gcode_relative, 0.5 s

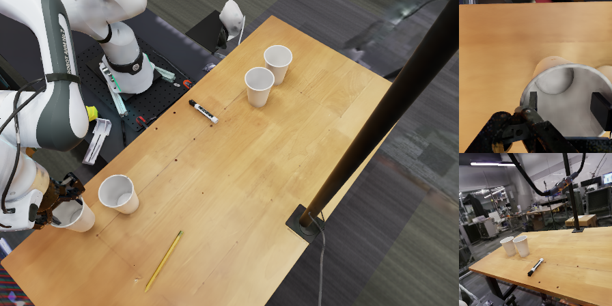R 406 -410 147, -1 0 -100, -8 100 0, 56. Camera 837 -277 893, -33 29 -90, 69 73 -2

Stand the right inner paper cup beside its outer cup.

G91 G1 X-0.5 Y0.3 Z-23.6 A0.2 B-0.7 C-0.1 S56.6
